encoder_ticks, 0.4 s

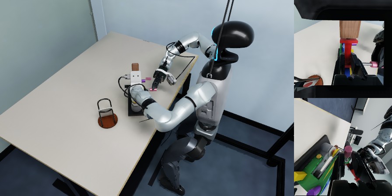R joints -97 -50 107 3 -29 -29 -22, 252 66 140, -6 92 -39, -27 36 89, 16. L joints -52 79 -46 -13 -71 18 -23, 330 108 166, 54 -72 -44, -81 -59 -2, 14. Camera -94 711 843, 35 -59 -73, -86 -52 1
940,1480,3266,2079,1715,1721,1793,16,1462,2952,1528,1901,1237,2256,1786,14

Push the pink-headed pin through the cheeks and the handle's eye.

884,1446,3268,1961,1722,1810,1936,0,1462,2952,1525,1902,1237,2264,1792,0
